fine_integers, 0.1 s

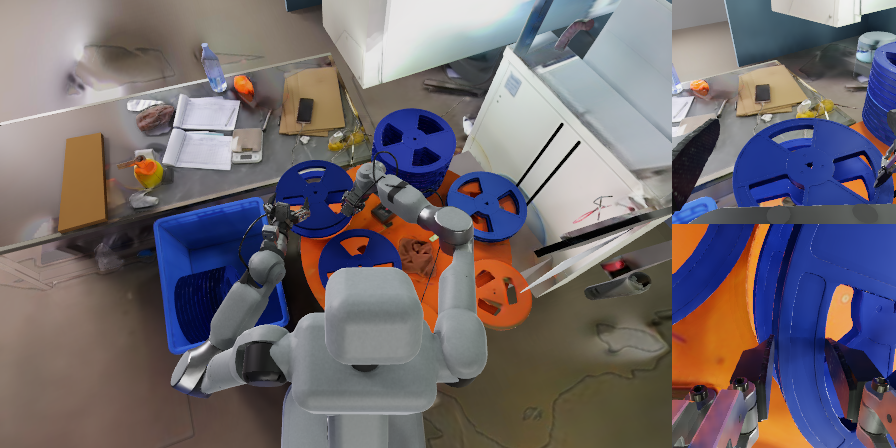R 637 27 96, 17 25 -95, 52 80 30, 35. L 539 210 370, 95 -15 -26, -15 -99 0, 100. Camera -136 49 1463, 46 1 -89, 1 -100 -1
63652,2655,9599,8608,28952,4510,3530,53873,21005,36988,24194,-1832,18473,10040

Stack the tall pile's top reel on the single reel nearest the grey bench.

63510,2204,5480,8659,28994,4302,0,53873,21005,36988,24194,-1832,18473,10040
